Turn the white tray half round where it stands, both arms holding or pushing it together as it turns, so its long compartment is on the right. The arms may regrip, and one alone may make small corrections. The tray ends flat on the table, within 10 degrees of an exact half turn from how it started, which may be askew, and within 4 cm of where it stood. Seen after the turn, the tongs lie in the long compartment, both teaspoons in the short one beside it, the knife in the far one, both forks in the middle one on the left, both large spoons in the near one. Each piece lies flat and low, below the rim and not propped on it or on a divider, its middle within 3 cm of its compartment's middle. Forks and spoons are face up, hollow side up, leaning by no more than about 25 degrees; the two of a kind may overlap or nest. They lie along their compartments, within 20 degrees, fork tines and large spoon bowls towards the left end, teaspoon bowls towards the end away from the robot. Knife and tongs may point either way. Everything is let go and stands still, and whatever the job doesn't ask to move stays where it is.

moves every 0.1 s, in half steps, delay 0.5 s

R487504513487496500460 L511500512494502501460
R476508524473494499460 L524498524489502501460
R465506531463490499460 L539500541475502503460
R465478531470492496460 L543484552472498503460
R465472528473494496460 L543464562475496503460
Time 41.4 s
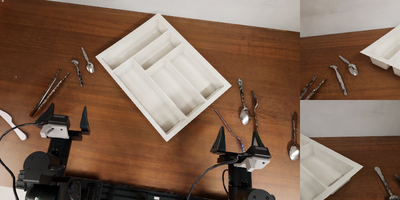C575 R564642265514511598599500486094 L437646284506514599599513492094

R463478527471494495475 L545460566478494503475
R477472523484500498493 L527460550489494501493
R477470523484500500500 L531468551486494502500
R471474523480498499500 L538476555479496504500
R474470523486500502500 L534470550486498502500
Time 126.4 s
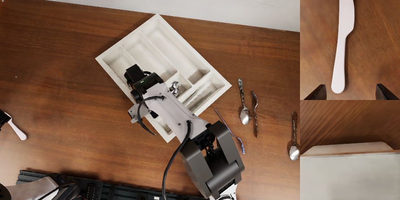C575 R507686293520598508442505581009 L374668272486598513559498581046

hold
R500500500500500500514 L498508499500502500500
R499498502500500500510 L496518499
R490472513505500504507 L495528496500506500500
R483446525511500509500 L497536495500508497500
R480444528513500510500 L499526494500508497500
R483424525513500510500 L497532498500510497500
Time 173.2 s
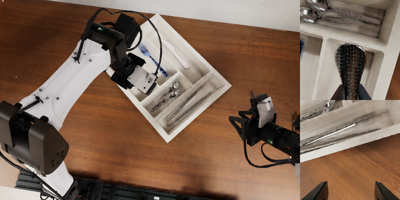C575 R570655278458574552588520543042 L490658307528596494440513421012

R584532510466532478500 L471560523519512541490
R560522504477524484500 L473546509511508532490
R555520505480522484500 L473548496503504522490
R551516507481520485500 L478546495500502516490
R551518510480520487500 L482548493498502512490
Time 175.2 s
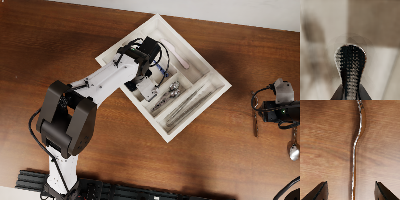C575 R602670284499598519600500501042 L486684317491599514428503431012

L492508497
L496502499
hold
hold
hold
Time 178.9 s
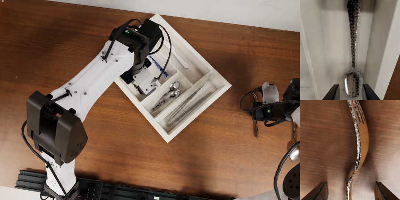C575 R604688287500598517600500500042 L484663316488598514427501432022

L500504500
L500504500
L498504499
L498504499
R498502499500500500460 L507500491502502497533
R498502499500500500460 L515494481508504493533
R501502496498500499481 L525486466514510488517
R503502492 L528474456518512484500
R503502492 L529466451519512482500
R503502492 L529470451519512482500
R509474502502502497496 L525480453516512482500
R514446511507502495496 L522488453514512486500
R518426519511500493496 L515492461510510487500
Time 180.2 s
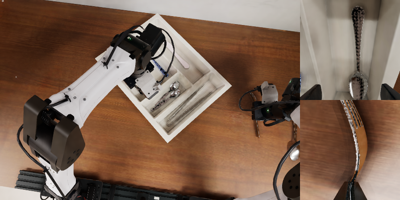C575 R603688288499598519600501500004 L488661313494597522424510435054

R516398525515500491496 L520490459511510486500
R515374535517500491496 L525488456514512483500
R496368543521498493496 L530484450518514481500
R478376547521498496496 L531482448518514481500
R451396545521494506496 L525486453514512483500
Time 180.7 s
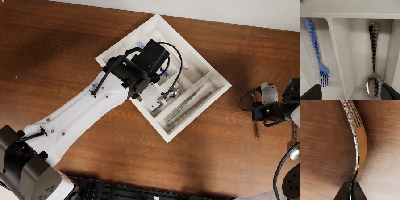C575 R602687286498599515600502500004 L495655306508593536421528445054

R431408548520492513496 L518492461511510486500
R425412550521492519496 L515498466510508487500
R416412554523492523496 L515500466510508487500
R412414556524492524496 L513498467509508489500
R408414555524492527496 L512498469509506489500
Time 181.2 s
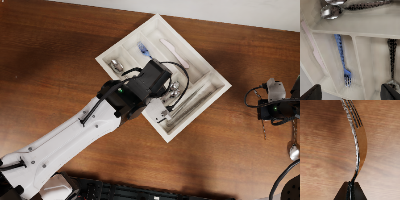C575 R598675285498599513600502501004 L503649299524585547421546458054

R426422548524494521496 L506500477506504492500
R425422550523494523496 L507502475507504491500
R416422548521492525496 L510502475510504490500
R403422551520492529496 L514500470510506490500
R420428546520494526496 L505502478508504493500
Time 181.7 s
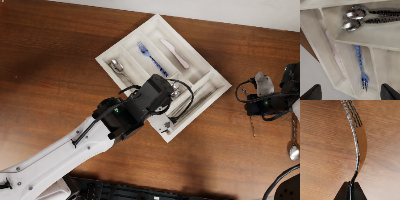C575 R583669288485598511599514506004 L508646293536577552424557468054

R421428545517494526496 L504502482508502493500
R415430545516494528496 L507502482509502492500
R402430550516492531496 L511502476510504490500
R415440542516492528496 L505506481508502493500
R415444540512494530496 L502508484508502493500
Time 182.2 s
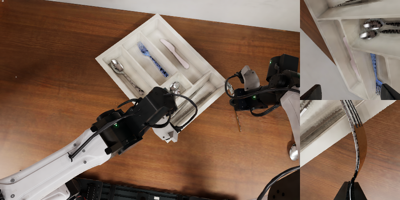C575 R569665292473595512596526511004 L513644289545571555427565477054

R410446539509492530496 L506508487509502492500
R398444542508490535496 L510508485509504492500
R415448537509492530496 L504510485507502495500
R413448536508494532496 L499512492506502499500
R409444537505492532496 L500516497506500499500
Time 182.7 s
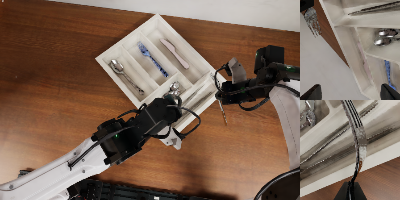C575 R555660296462592512592536516004 L518642285553563557432571484054

R396442537505490535496 L502516501507500498500
R413446533506492531496 L498522499
R418446529506494531496 L498534503
R422446530505494529496 L501540508501500506500
R421446529506494528496 L503544512
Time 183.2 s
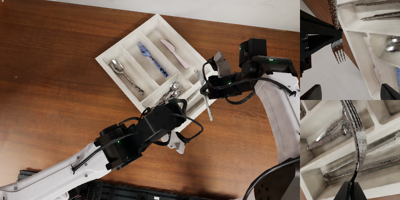C575 R541657300450586509586547520004 L522640284559556558437577490054

R436450523506494525496 L498542509499500507500
R458452518505498519496 L501542511498500506500
R474456517508498516496 L506542515
R479458517509498515496 L506544518
R478458515509498515496 L502534517
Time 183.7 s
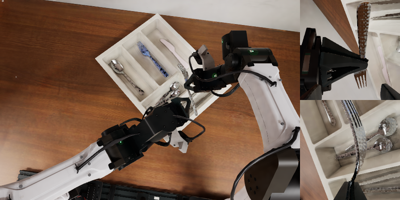C575 R527655303441580505579557523004 L524640285561553559439579493054

R479458514507498513496 L502522517
R481466511507498511496 L503516518
R487478507504498508496 L507516521
R492488501 L509516520
R496494502 L511512522
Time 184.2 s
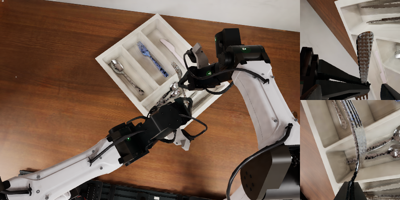C575 R524653304438578504577560523004 L526646286560555559437577492054

L509508520
L505504517
L503502512
L503502510
L501502511
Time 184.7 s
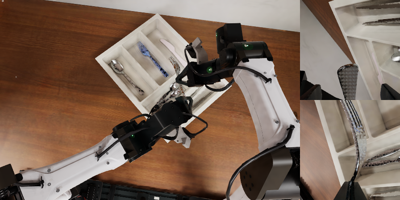C575 R522649305434575506573563525004 L528649288559555559436577492054

L501502511
L501504508
L502502504
hold
hold
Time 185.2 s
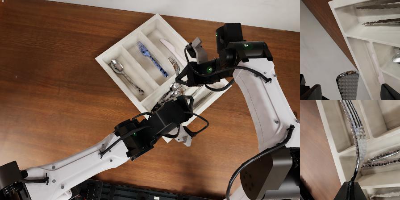C575 R521649305434575506573563526004 L528649289559555559437577492054

hold
hold
hold
L503502505
L505504509
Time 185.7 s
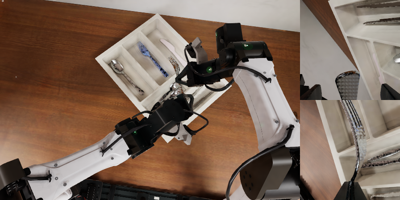C575 R521649305434575506573563525004 L528649290559555559437577492054

L507504511
L503504505
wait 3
L500500500500500500460
L500500500500500500460
L500500500500500500466
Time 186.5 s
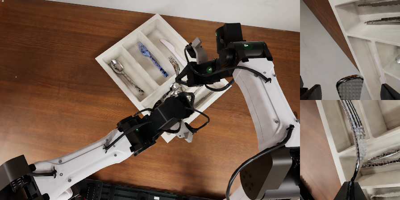C575 R521649305434575506573563525004 L529650292559555559437577492054

L500500500500500500485
L500500500500500500487
L500500500500500500487
L500500500500500500487
hold
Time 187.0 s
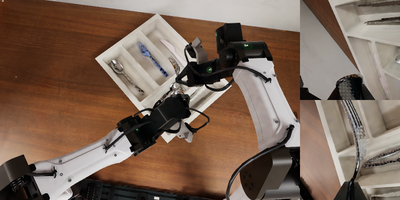C575 R522649305434575506574563525004 L529650292559555559437577492015

hold
hold
hold
R500500500500500500540
R500500500500500500540
R500500500500500500527
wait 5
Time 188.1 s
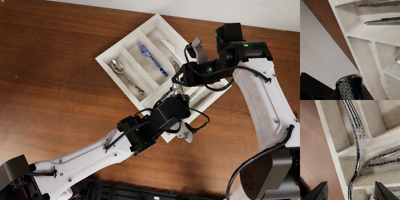C575 R522649305434575506574563525044 L529650291559555559437577492014

R512486497
R525470497
R544456499 L489492491499498502490
R559452503507500501500 L481484482498498503490
R580466499507502498500 L475484490495496506490
R589480494507502495500 L473476502495492506490
R565492495507498495500 L482474506499494502490
R569500494505500491500 L481478521496490502490
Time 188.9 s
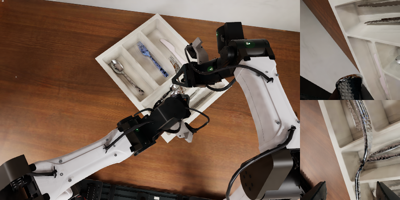C575 R523645303434575503574563524045 L529650291559555559437577492014

R577508487501500486500 L476486530492486507490
R593514482498504483500 L475492538490484510490
R602518484499506479500 L478504544487484513490
R602520481497504478500 L476520543484484518490
R600522477496504476500 L476526543484484518490
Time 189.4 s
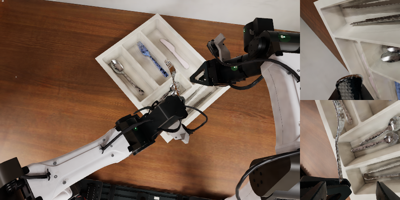C575 R536640302435576505575562521045 L525652291553563556430571486014

R574518484498502483500 L485514529490488510490
R575522483497502482500 L486512530490488510490
R580524477494502482500 L482518532486486514490
R595528471491504480500 L479522542484484518490
R576522479495502483500 L484518530488486511490
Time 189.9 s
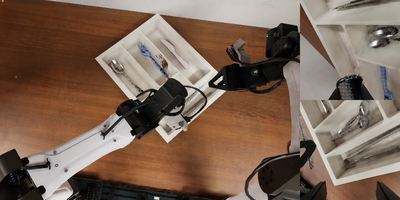C575 R553642298443582504582556514045 L520654299540574554425560473014

R574524477494502482500 L484516530491486511490
R578524475494502482500 L481518531488486516490
R593530469491504480500 L478524541485484519490
R574524474492504484500 L479518532490486513490
R574524474492502484500 L479518532492486514490
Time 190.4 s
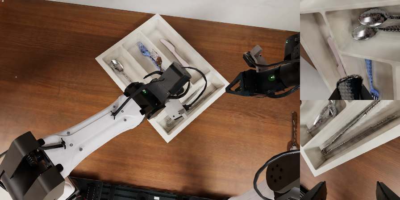C575 R566646294451587503587549508045 L517657307529582549422550463014

R578526473491502483500 L477518533489486517490
R595530468491504480500 L476524543487482520490
R575524473492502484500 L478522531490486515490
R574522474494502482500 L478524531492486514490
R580524474492502481500 L478522531489486517490
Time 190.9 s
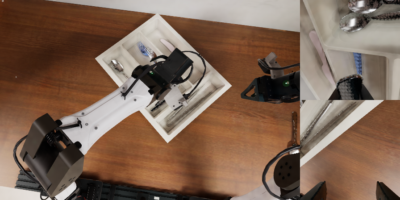C575 R578649291459591501591541504045 L515661312518589542420538453014

R595528471491504480500 L476526540487482520490
R578524475492504484500 L478524531492486517490
R577524474492502481500 L479526527493486515490
R581524475492502481500 L479526524491488518490
R595528471492504478500 L479530529488486518490
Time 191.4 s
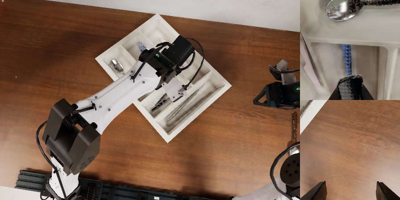C575 R591654286466594497594534498045 L512665319506594534420525445014

R578524473494504482500 L481528523493488515490
R578524470491502483500 L484530513497490510490
R580524469489502481500 L489528504498494509490
R596530466489504478500 L492530501498494509490
R575524470491504483500 L488528498498496509490
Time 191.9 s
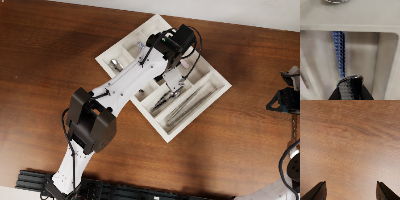C575 R605658283474596494596525493045 L510670326494597525423512437014

R576522469491504483500 L487534497498496509490
R576520471491502483500 L487534494498496509490
R580522469491504483500 L487542494498496509490
R573522466490504484500 L483548489494496511490
R551514474492502488500 L480544487493498512490
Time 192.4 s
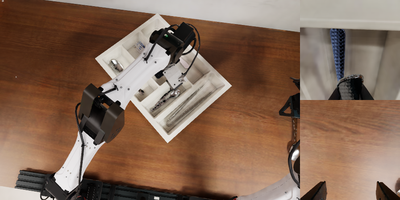C575 R618664278483598490598516487045 L509675328491597523425509435014

R545510479494500488500 L480544487494498511490
R543510481494500488500 L482542488497498510490
R545510479495500491500 L480542487494498511490
R543512478493500492500 L482534488494498511490
R540512478493500492500 L483534489497498510490
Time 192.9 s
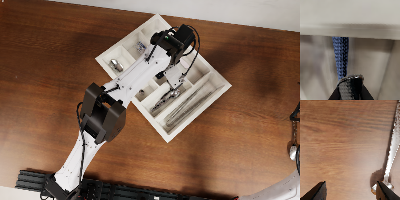C575 R629667275489598487598509484045 L510678329492597524425510435014

R535510479493500492500 L483536489497498510490
R535508479495500491500 L482536488495498509490
R536508480496500492500 L480536487494498511490
R531506481495500493500 L480534487494498511490
R525506481497500495500 L480532487494498511490
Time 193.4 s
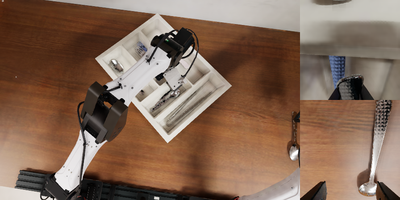C575 R633669274492599486598505483045 L510681329492597524425510435014

R520504485495500496500 L480528487495498509490
R518502484 L482526488495498509490
R518502484 L480524487494498511490
R518504484 L486518489497498508490
R514504486 L489516491498498506490
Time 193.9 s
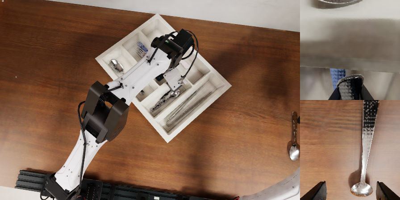C575 R636670273494599485598503483045 L510683329492597524425510435014

R509502492 L492512491
R502500497 L495508493
L498506496
L498506496
L498504496
